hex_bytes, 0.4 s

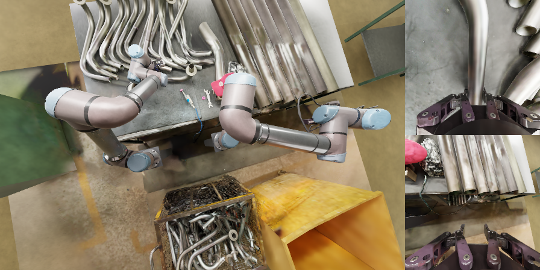R 724 641 146, 22 96 19, 96 -25 14, 52. L -227 964 528, 26 96 3, -3 -2 100, 39. Camera 992, 11 99 8, 99 -11 0

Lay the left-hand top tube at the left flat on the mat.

80080080080080080067380A7FF825800800800FFD
